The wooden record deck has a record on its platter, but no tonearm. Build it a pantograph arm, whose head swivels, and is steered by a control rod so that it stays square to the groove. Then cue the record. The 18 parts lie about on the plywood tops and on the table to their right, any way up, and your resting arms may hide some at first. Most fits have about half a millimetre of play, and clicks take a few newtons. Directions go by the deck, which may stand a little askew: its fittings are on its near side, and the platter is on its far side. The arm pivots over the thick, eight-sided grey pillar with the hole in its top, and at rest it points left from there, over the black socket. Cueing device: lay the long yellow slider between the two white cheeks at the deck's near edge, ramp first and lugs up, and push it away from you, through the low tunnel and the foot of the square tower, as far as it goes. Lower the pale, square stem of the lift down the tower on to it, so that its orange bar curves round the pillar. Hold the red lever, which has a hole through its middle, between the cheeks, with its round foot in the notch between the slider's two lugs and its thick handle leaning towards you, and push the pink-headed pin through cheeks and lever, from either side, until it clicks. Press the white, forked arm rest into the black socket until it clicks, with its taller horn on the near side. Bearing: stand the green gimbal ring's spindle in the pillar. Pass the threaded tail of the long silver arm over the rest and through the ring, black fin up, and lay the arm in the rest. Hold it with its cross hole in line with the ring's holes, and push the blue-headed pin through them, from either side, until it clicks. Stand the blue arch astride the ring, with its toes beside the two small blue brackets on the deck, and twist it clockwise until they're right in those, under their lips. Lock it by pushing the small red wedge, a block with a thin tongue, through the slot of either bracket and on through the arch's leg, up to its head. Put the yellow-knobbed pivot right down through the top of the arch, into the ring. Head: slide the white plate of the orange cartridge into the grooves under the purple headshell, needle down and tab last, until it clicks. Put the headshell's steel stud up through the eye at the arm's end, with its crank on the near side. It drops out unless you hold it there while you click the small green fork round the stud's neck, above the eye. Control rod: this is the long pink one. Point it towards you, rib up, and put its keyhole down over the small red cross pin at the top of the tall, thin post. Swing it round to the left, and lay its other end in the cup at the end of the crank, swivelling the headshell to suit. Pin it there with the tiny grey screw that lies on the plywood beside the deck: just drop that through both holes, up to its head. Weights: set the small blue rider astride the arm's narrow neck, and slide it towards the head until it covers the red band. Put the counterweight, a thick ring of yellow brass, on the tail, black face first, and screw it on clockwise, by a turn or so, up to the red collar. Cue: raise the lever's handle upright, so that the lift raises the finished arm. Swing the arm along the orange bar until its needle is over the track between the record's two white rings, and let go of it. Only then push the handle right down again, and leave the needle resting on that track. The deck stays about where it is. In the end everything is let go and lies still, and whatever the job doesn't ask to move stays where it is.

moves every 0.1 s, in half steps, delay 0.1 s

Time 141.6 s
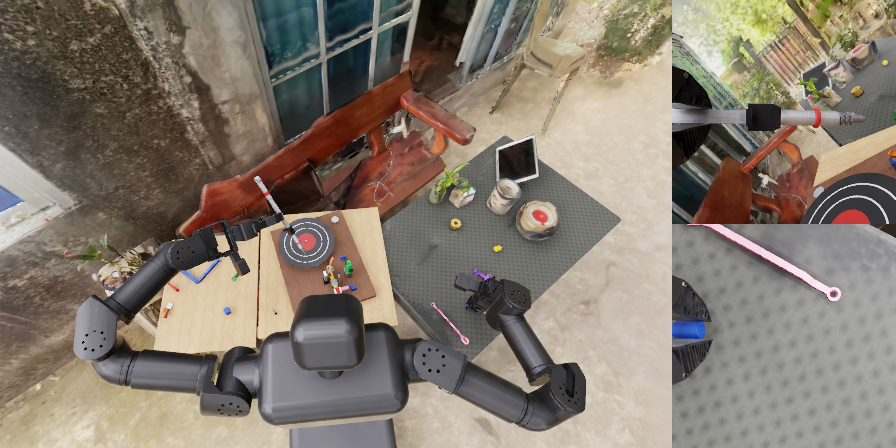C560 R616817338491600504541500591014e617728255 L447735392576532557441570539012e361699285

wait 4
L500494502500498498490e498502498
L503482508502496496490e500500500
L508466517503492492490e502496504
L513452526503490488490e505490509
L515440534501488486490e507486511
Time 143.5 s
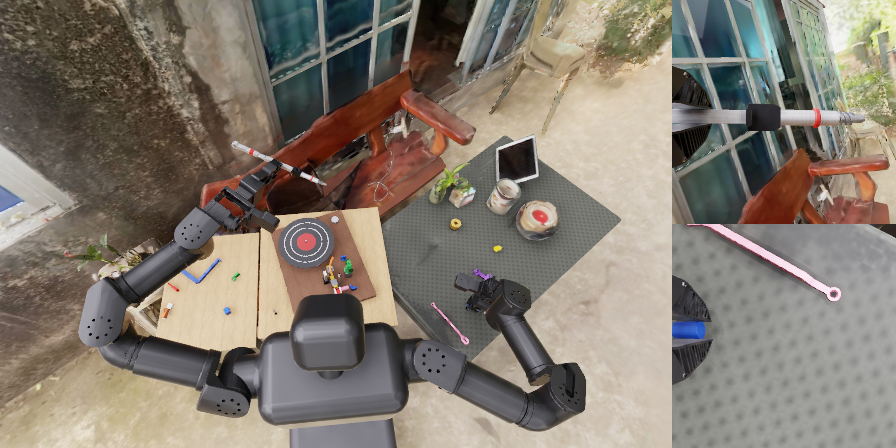C560 R616817338491600504541500591014e617728255 L449700417546520586472596493012e368688296

L510530503458476480490e521480526
L515548487453478483490e523480527
L521560472451480485490e523482527
L527570454451482489490e523484527
L528578441449484491490e523486527
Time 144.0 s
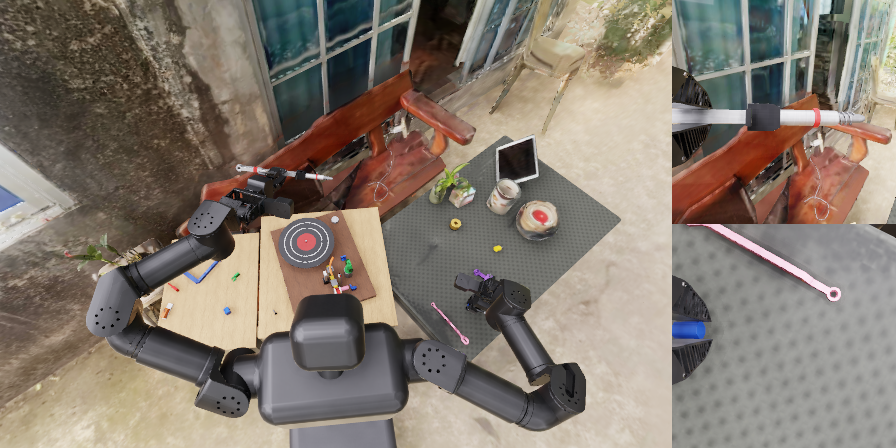C560 R616817338491600504541500591014e617728255 L451712414534547581492587452012e373684302

L532580427448488495490e522488524
L529576416448490497490e522488522
L527570408450492499490e520490520
L524564404454494501490e518492520
L522556404460496502490e516494518
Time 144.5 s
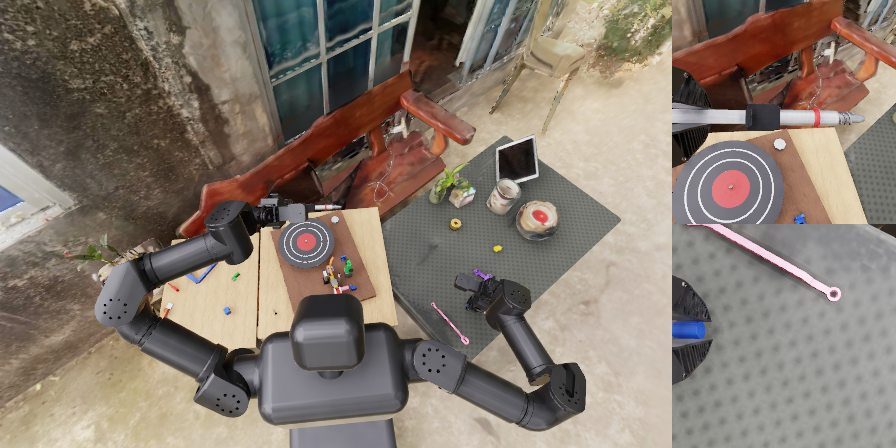C560 R616817338491600504541500591014e617728255 L457732393528580553503555417012e379681307

L517546409463496504490e516494516
L512534421467498505490e515494514
L511524435476500504490e511496511
L507518452484500502490e507498507
L505510472490500503490e506498505
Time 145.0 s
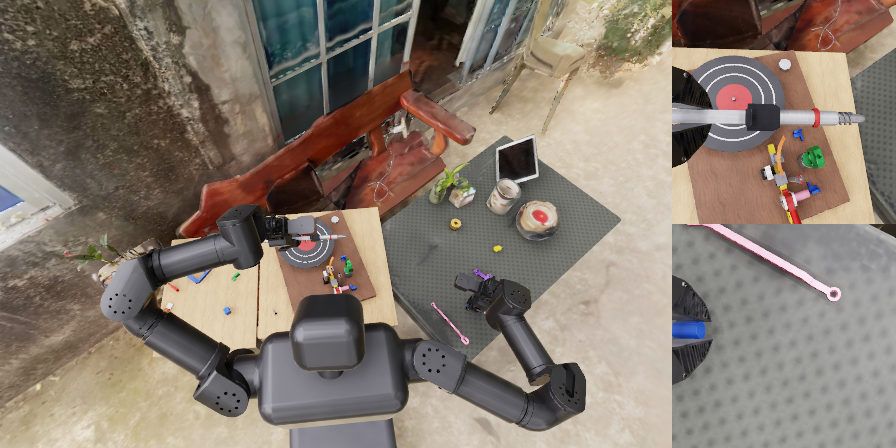C560 R616817338491600504541500591014e617728255 L461742372525593529505528404012e382680311

L501504490e504500502
hold
hold
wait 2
L502506498e500502502
L507528495494498499490e509500511
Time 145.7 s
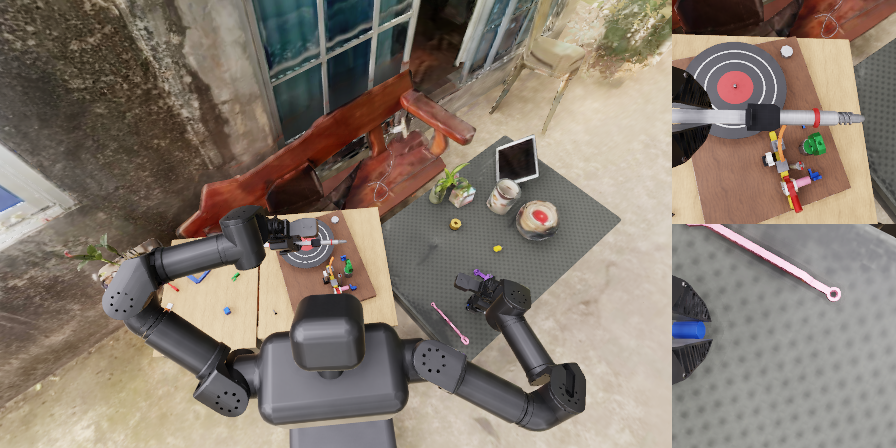C560 R616817338491600504541500591014e617728255 L461744370524594525504525403012e383679312

L513556489488494501490e520500522
L514580485482488502490e531500533
L512594479479484504490e538500538
L507600475479480508490e542502542
L501602468479478512490e546504543
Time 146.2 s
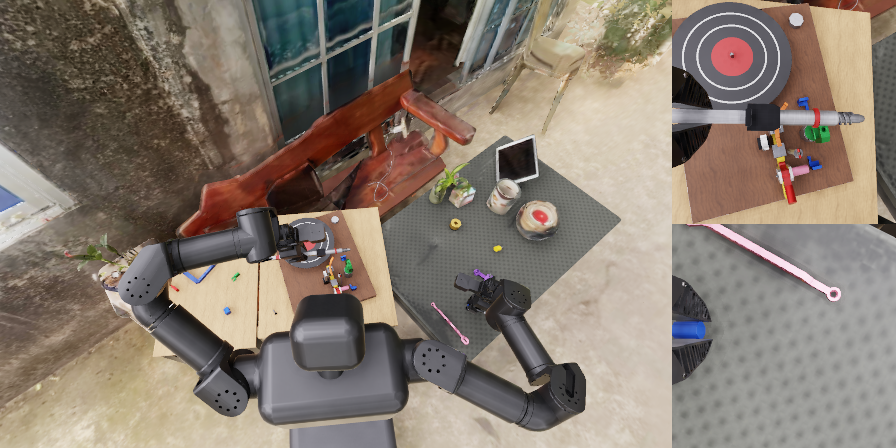C560 R616817338491600504541500591014e617728255 L465760366521597516514513402012e389679318

L493596467480478514490e546508541
L487586469482480514490e541508536
L485570470486482515490e535508530
L484552476491484513490e528508523
L489532487493490507490e517506514
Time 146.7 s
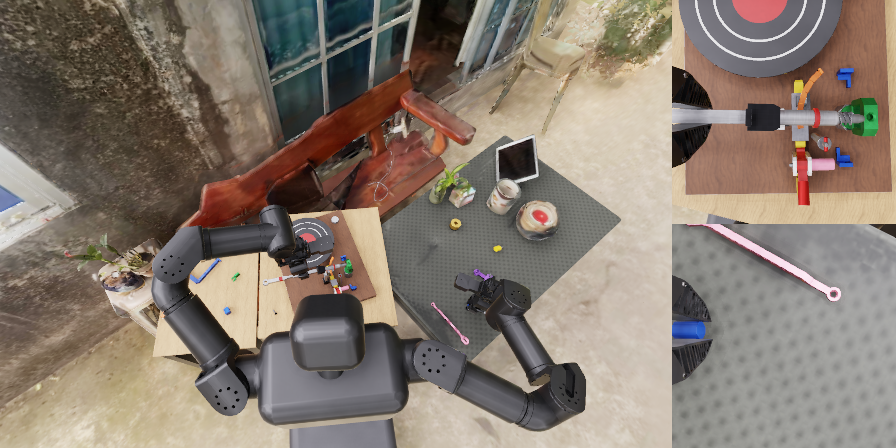C560 R616817338491600504541500591014e617728255 L463782357506600503531501405012e399681327

L492514495e506502505
L498504500
hold
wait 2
L510504505
L521506508
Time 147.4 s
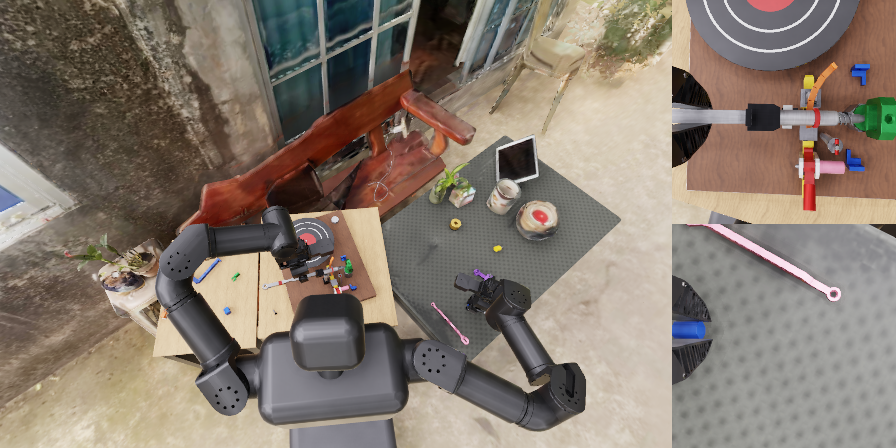C560 R616817338491600504541500591014e617728255 L462784357505600502533500406012e402682329

L527508511
L527508511
L527506511
L525506511
L525506511
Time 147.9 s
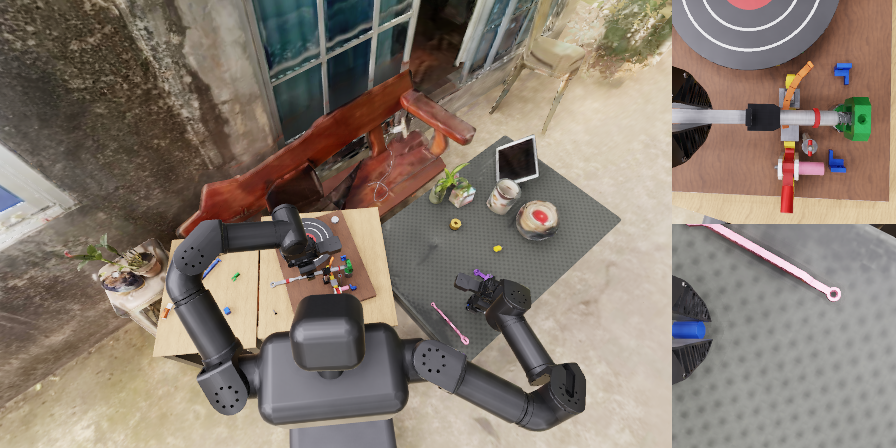C560 R616817338491600504541500591014e617728255 L469785359505600502533500406012e408682332

L527506509
L529506509
L529506511
L529506511e516518516
L527506511500500498490e513520515
